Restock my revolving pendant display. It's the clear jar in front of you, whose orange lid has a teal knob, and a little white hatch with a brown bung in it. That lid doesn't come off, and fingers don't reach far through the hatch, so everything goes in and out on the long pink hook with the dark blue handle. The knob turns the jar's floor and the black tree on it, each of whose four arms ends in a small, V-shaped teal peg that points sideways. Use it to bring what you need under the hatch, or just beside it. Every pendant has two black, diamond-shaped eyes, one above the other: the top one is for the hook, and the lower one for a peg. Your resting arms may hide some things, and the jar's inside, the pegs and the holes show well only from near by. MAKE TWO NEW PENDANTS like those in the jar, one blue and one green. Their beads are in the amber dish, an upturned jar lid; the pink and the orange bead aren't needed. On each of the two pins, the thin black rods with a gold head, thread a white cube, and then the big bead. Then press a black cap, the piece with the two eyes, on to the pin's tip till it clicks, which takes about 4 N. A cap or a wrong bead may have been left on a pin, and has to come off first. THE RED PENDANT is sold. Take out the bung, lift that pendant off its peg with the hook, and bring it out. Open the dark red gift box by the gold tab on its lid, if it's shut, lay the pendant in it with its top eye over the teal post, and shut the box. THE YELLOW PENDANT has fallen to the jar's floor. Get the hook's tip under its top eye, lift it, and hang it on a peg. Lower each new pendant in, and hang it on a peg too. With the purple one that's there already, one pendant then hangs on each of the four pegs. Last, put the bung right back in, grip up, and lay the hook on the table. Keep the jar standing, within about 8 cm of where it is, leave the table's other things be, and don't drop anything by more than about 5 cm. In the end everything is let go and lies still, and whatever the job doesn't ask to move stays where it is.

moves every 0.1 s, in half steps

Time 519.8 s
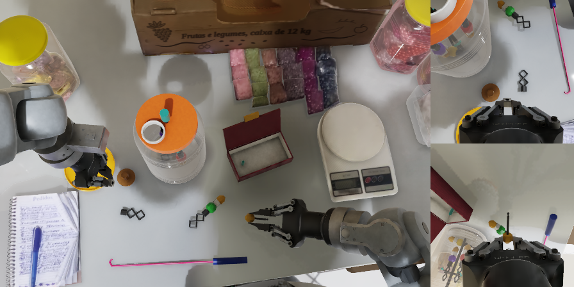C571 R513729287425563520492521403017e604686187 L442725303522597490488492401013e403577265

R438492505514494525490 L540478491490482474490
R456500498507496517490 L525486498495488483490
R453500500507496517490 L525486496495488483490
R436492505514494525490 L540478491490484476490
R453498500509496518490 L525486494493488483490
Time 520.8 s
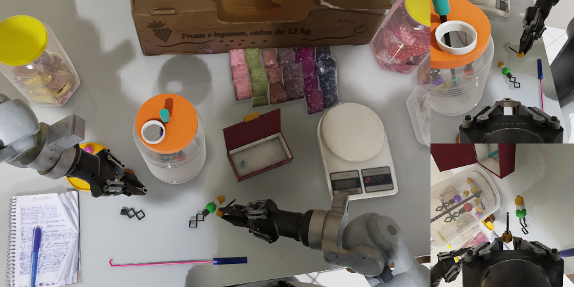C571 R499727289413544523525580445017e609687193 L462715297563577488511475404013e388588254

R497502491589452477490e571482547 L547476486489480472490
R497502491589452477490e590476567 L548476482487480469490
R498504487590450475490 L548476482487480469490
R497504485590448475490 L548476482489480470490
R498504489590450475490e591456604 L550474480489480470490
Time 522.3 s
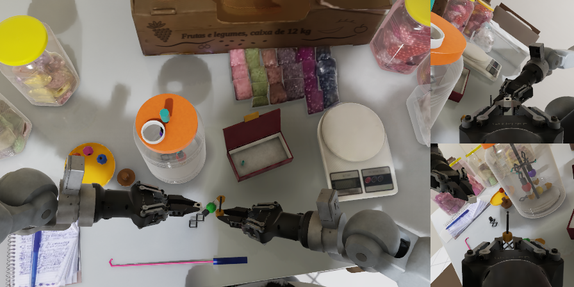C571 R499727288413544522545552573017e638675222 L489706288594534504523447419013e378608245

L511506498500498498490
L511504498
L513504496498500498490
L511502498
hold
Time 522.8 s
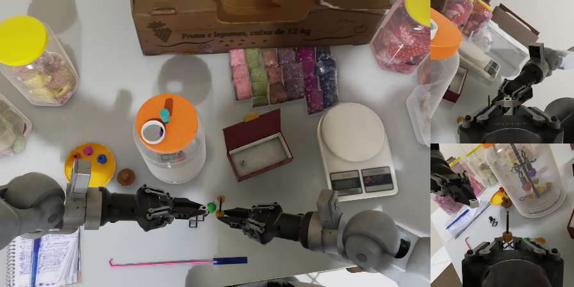C571 R499727288413544522545552573017e638674222 L492708287594533504522446419013e379609248

Re504496511
Re504496511
hold
hold
hold
L503500509
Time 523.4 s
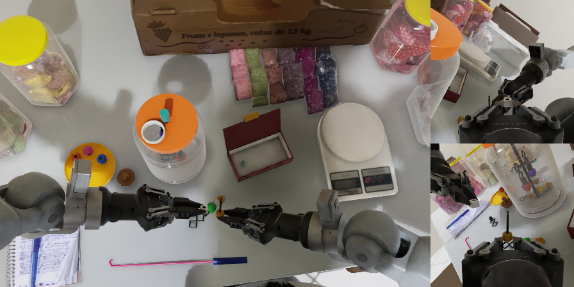C571 R499727288413544522545552573017e638674223 L492707287594532505523446419013e379610249

L508500514
L515510521
L520518524
L522522526
L524522527
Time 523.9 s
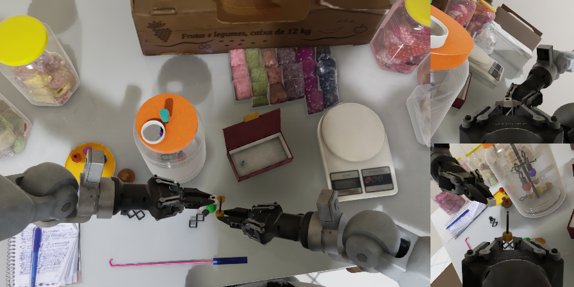C571 R499727288413544522545552573017e638674223 L497711293594532505523446419013e383612257

L524522527498500502490
L522522526
L512518512
L500514498
L497512491
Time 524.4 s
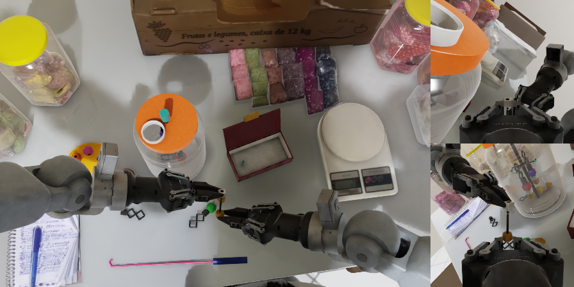C571 R499727288413544522545552573017e638674224 L501715296594533504523445420013e386614263

L497512491
L497512491
L497512491
L497520485
L495526481
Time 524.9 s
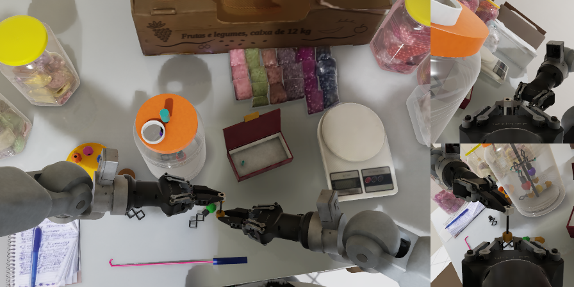C571 R499728288413544522545552573017e638674224 L500718294594533505523445419013e386616264

R498496502 L495526481
L497512491
L499512492
L499514492
L498514489
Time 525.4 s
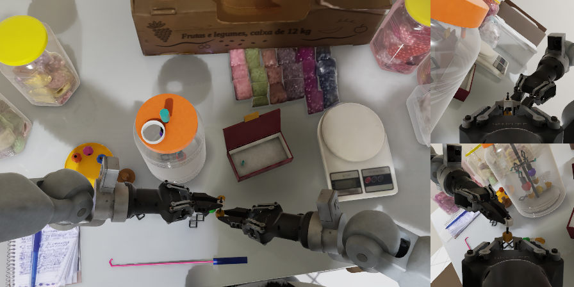C571 R499728288413544522545552573017e638674224 L500721292594533505523445420013e386618265

L498514489
L498514489e509500516
L498514489e511498516
L499508494
L498502498
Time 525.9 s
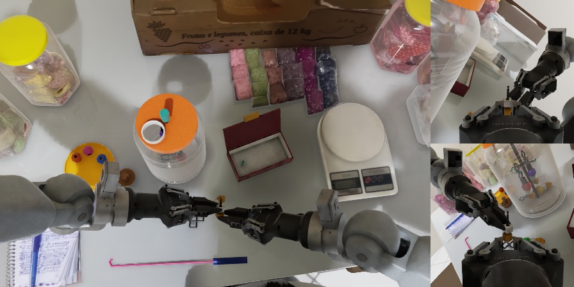C571 R499727288413544522545552573017e638674224 L500723291594533504523445420013e388619267

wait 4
L500500498500502500514
L500500498500502500512
L500500500500500500510
hold
hold
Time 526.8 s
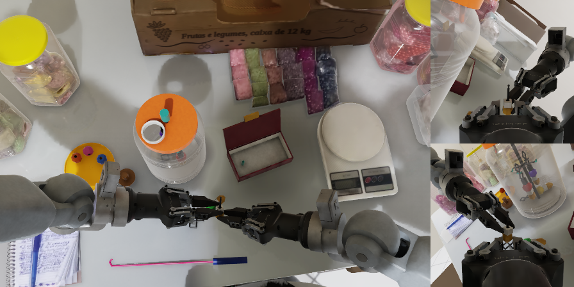C571 R499727288413543522544552573017e638674224 L500723290594533504523445420025e387618266

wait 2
L486494500
L470490499
L451486500501500506510
L440484504500502510510
L440480508503504519507
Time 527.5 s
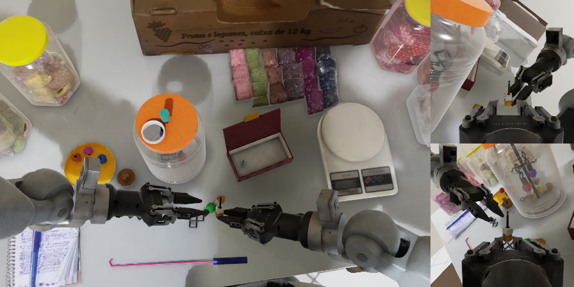C571 R499727288413544522544552573017e638674224 L489721291592539503525447419033e384611259

L437484509503506527500
L441480512505508529500
L439484512505508531500
L438490517504506533500e502446468
L435496521504508533500e506452477
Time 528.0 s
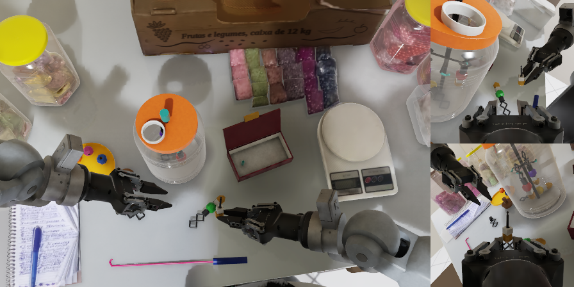C571 R499727288413544522544552573017e638674224 L472718294577564499533458415034e384596251

L465496514503504519500
L467504516503504519500
L449512522503506527500
L445512533505506529500
L448516531503506529500
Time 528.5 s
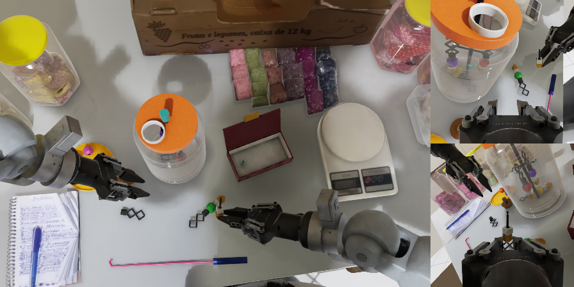C571 R499727288413544522544552573017e638674224 L460720300561579498538469413034e388588253

L448520531503506529500
L449520536505506529500e522484524
L448522540505506529500e523488529
L450524542505506529500
L448528542505506531500
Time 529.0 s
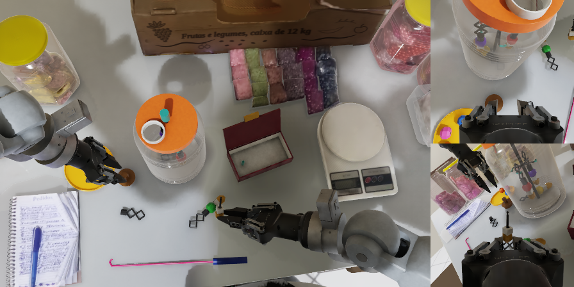C571 R499727288413544522544552573017e638674224 L446726309537593498540482410034e395583261

L448528542505508531500
L453526538503506527500
L460522533504504523500
L467518527503504519500
L483510515500504510500e510506514
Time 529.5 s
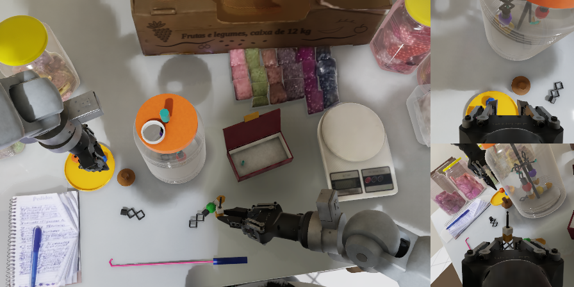C571 R499727288413544522544552573017e638674224 L435731317516599499538493408034e403582270

L485508516501502508500e506506511
L485510516502502511500
L485510514502502511500
L490506510501502508500
L490506510501502506500
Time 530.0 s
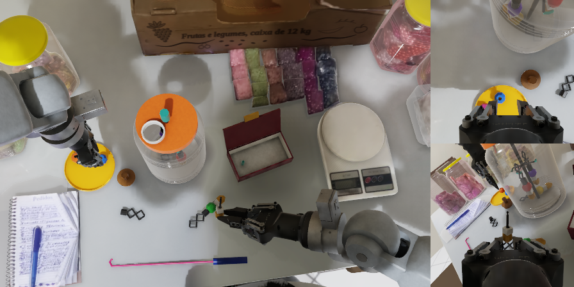C571 R499727288413544522544552573017e638674224 L432733320509600500537497407034e406582273

L492506511501502504500
L490506508501502506500
L490506508501502506500e524494516
L493504507e524492516
L493502505
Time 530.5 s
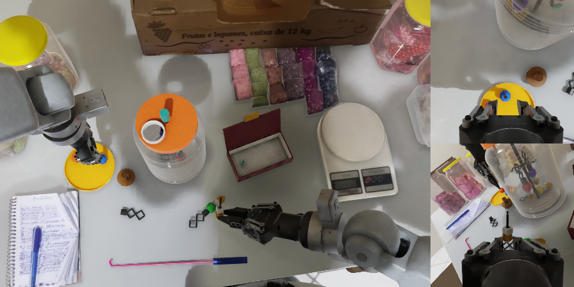C571 R499727288413544522544552573017e638674224 L429734322505600501536499407034e409582276

L497500504
hold
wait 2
L502510500
L502518500
L502530500
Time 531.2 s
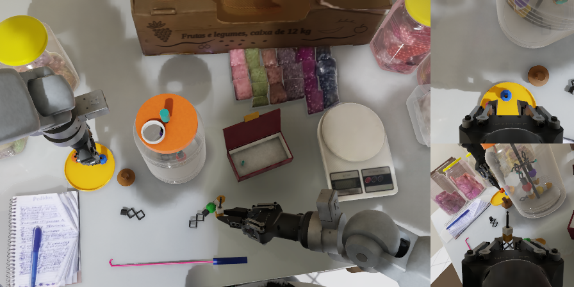C571 R499727288413544522544552573017e638674224 L429737322505600501536499407034e410584277

L503538505
L504542503
L504540503
L504522503500500502478
L504506503500500502478
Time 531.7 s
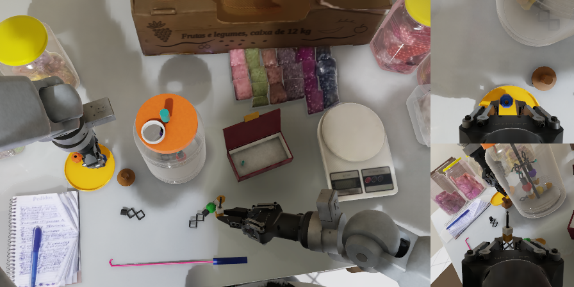C571 R499727288413544522544552573017e638674224 L430745322504600500536499407025e410589281

L503500505502500500484
L500500502502500500491
L500500498500500500491
L500500498500500500491
L500480500
L500458500
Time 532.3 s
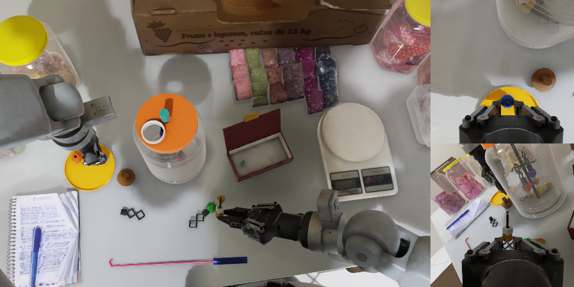C571 R499727288413544522544552573017e638674224 L430742323504600501536500407022e410588280

L498448502
L498450498
L499472496
L498492498
L497502495
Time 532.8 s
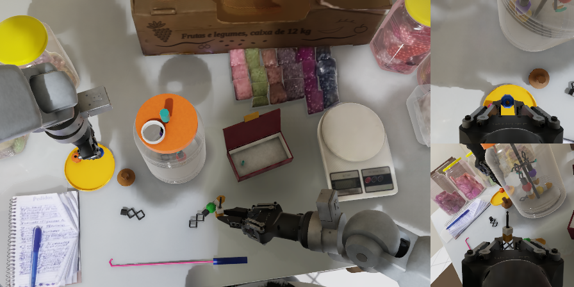C571 R499727288413544522544552573017e638674224 L430734323504600501536500407022e410582276

L496502497
L496502497
hold
hold
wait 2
R494500501503494496490 L515490484497498493490
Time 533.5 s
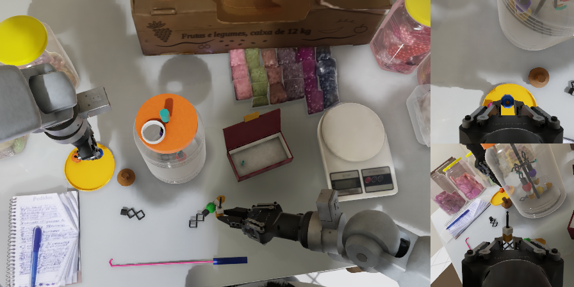C571 R499727288413544522544551574017e638674224 L430734322505600501537499407022e410581276

R487498502507490493490 L529480473494496489490
R479490504512486490490 L541470463495494485490
R473488503512484488490 L548466458495492483490
R477484506512488492490 L541474463495494485490
R477486504511488494490e498506555 L539474464494494487490
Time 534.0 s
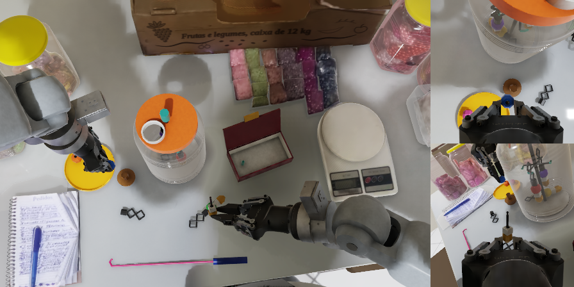C571 R495727289416551516540540582017e636679231 L440728313517598496541489410022e405578269

R476490500510484490490e498506567 L546468459493492484490
R480492500510484490490 L541470461493494484490
R477488502512486492490 L541472461495494485490
R478490498512486492490 L546468457493492483490
R478488498509488494490e495498560 L544470459493494484490
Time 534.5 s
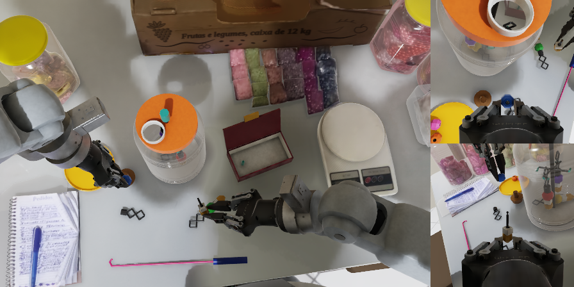C571 R490726290419558511533529590017e633681245 L451720302532595492545477414022e400576261

R480492497510486492490e495492572 L539470462495494485490
R482496497512482488490 L544466457493492483490
R482494497510484490490 L541472461495492485490
R481496495512482490490e493462606 L544474459494494487490
R485504491512480488490 L544474457493494484490e490494476
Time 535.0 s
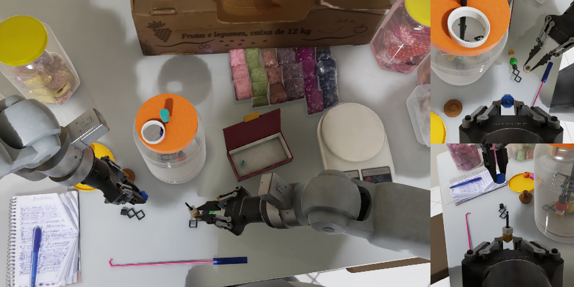C571 R486726288424565505522517596017e631676265 L462713292545589489547466418022e396575253

R489504494510484490490 L537478466494496487490
R489508492508484489490e480456588 L531490475495496491490
R490508490508482489490e476452591 L532498479497496491490
R491504496510484492490 L528502481499498494490
R492502497507490495490 L519500487499498496490
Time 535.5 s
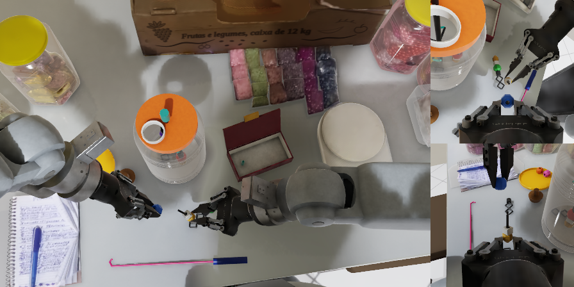C571 R484728287430571501510509599017e627667284 L469711286551585488547460421022e394576251

R497502495e490472535 L515504495
Re494468533 L512510500
L513510498
L510510500
Re496476522 L511508498
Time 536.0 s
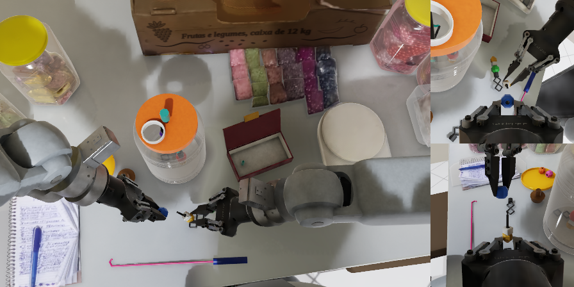C571 R483728286430571500509508599017e626663289 L471714285552584488547460421022e394578253

Re492466531 L508508499
L508508499
L508506499
Re494476521 L506502501
Re494476521 L504498501
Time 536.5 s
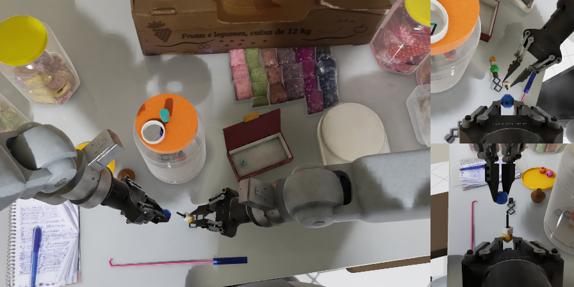C571 R483728286430572500509508599017e625659293 L472716284552584488547460421022e394579255

hold
hold
hold
hold
hold
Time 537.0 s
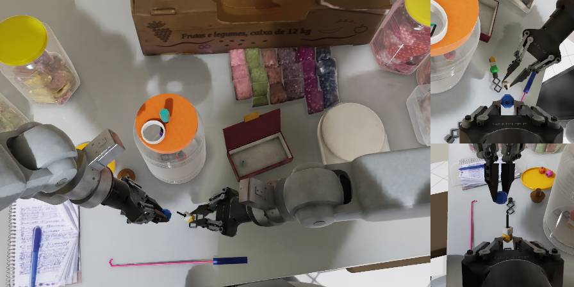C571 R484728286430572500509508599017e625657294 L472716284552584488547460421022e394579255

hold
hold
hold
L512500510
L527498521502500502490
L518504515
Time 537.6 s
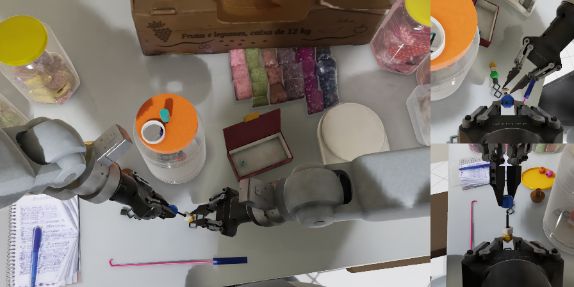C571 R484728286430572500509508599017e625657294 L476715287552585489547461421022e396579258

L508510503
L502514498
L504512501
L504512501
L504512501
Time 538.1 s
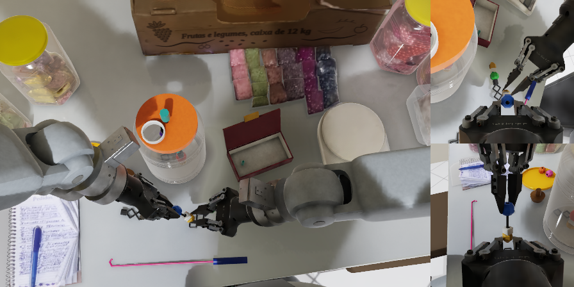C571 R484728286430572500509508599017e625657294 L477718287551585488547461421022e397580261

L506514499
L506514499
L504514499
L504512499
L504512499
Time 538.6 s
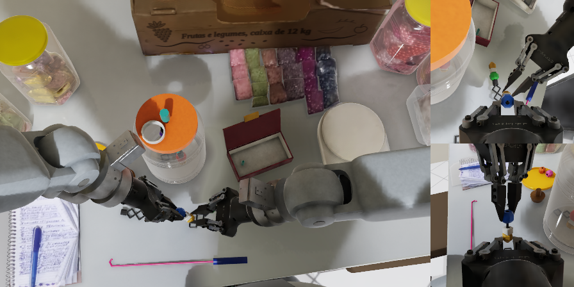C571 R484728286430572500509508599017e625657294 L479721286551585489547461421022e397582263

L506512499
L504512499
L502508500
hold
hold
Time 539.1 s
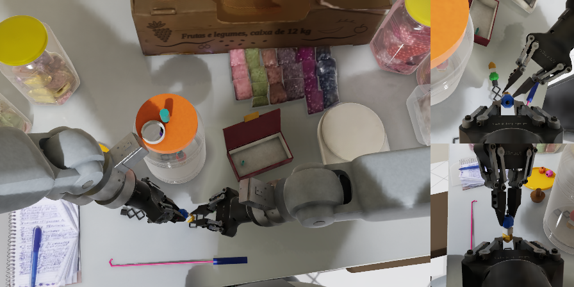C571 R484728286430572500509508599017e625657294 L480722286551585488547461421022e398584265

hold
L498502502500498500514
L500500502500498500512
L500500500500500500509
hold
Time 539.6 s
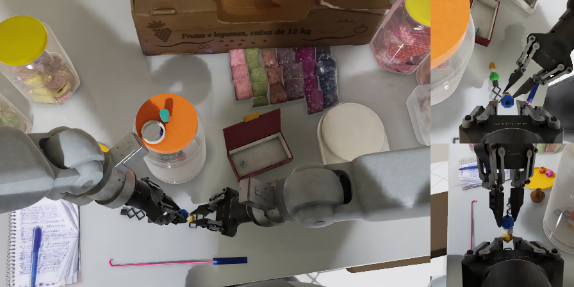C571 R484728286430572500509508599017e625657294 L480723286551585489547461421032e398583264

hold
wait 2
L489484502
L481468505
L466474506505506507500
L459486505506514511500
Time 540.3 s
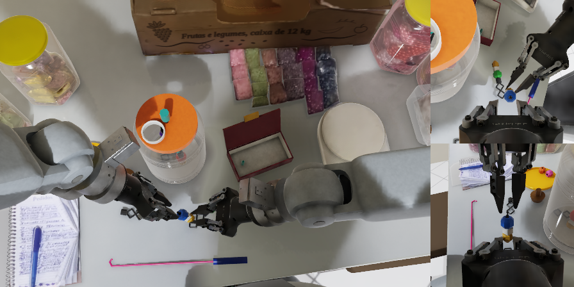C571 R484728286430572500509508599017e625657294 L475718287549587489545464419032e398580261

L457504503508524514500
L454522508513530519500
L454528506513530519500
L455528504513530519500e519494518
L454528506513530519500e517496517
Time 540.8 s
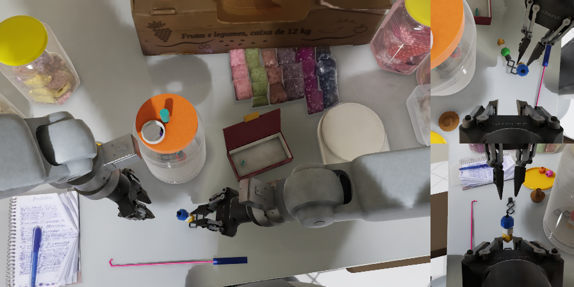C571 R484728286430572500509508599017e625657294 L463724289531594488526480406032e403576264

L457528504511530518500
L459528501511530518500
L457528501511530518500
L476516496506516511500
L480514497505514509500
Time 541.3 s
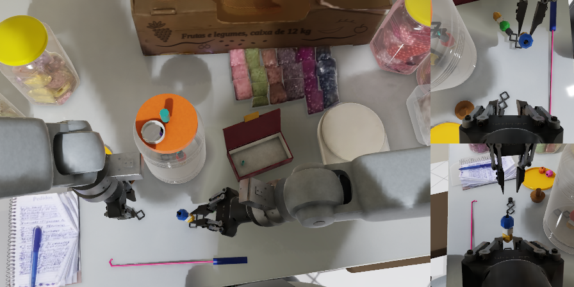C571 R484728286430572500509508599017e625657294 L453729291515599492506492401032e409575269

L472518497508520512500
L472518497508518512500
L487510494503510507500
L489508496501508506500
L484508499503510507500
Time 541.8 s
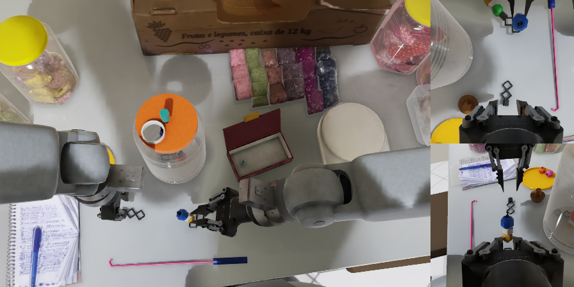C571 R484728286430572500509508599017e625657294 L448733292507600496494497400032e412574272

L484508497503510507500e503504507
L487508496503508507500
L492508497503508505500
L492508499501508504500
L489508496501508504500
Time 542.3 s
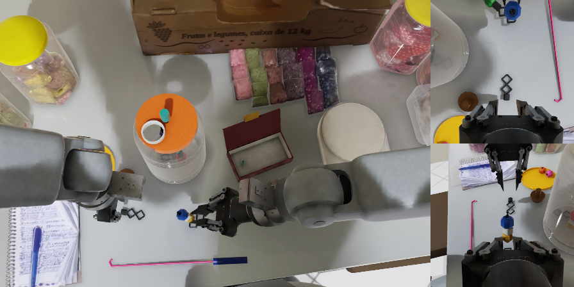C571 R484728286430572500509508599017e625657294 L445735292502600499486499401032e413575274

L490504498501506504500
L494502497
hold
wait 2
L498508498
L500518498
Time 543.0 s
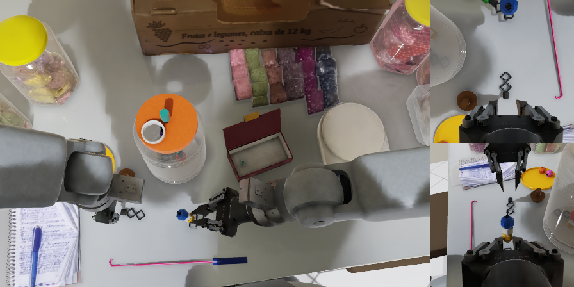C571 R484728286430572500509508599017e625657294 L444736291501600499485499401032e414576275

L500530500
L501536504
L501538504
L501538504
L501524504502498500474
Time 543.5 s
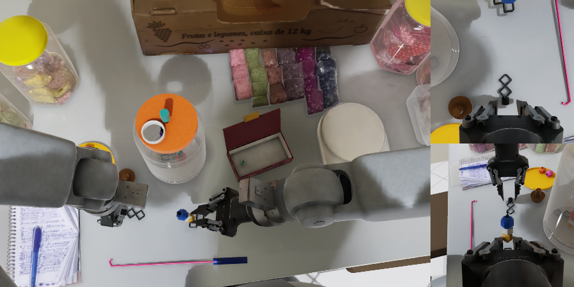C571 R484728286430572500509508599017e625657294 L444745291500600499485499401029e414584280

L501508504502498500474
L501500504500500500482
L502498502500500500495
L502498502500500500495
L502500502500500500494
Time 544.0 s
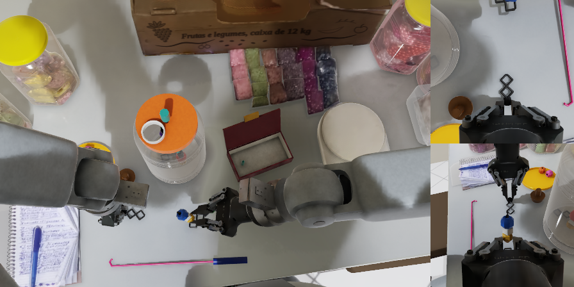C571 R484728286430572500509508599017e625657294 L445745291500600499485499401012e414584280

L500478500
L500458500
L500448498
L501450494
L501470496
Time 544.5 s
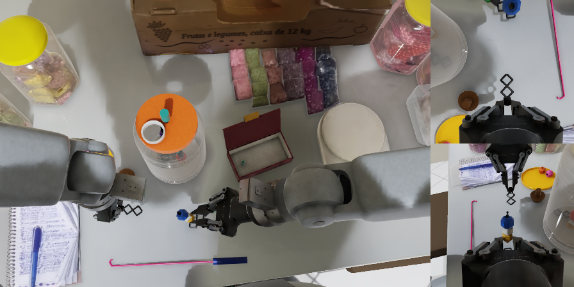C571 R484728286430572500509508599017e625657294 L445735292500600500485500401012e414576275

L501492496
L499500494
L499500494
L499500494
L501500496
hold
